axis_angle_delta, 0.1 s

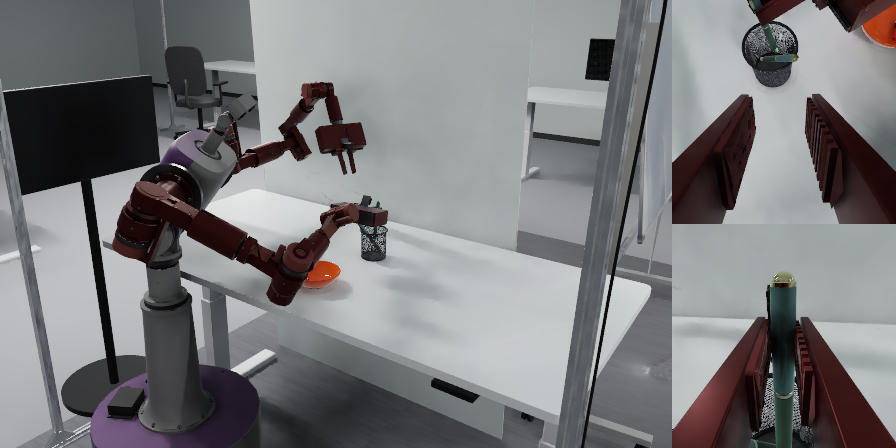R 540 222 168, 44 88 -18, 89 -45 0, 11. L 440 338 271, 28 -45 -85, -84 -54 1, 25. Camera 602 -1715 827, -9 93 -34, 99 10 0

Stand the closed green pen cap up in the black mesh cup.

right position: 0.0 0.0 -2.7; rotation: -0.84 0.15 0.53 0.2; gripper: 0.0
left position: 0.3 0.1 0.1; rotation: -0.48 -0.85 -0.24 0.1; gripper: 2.4
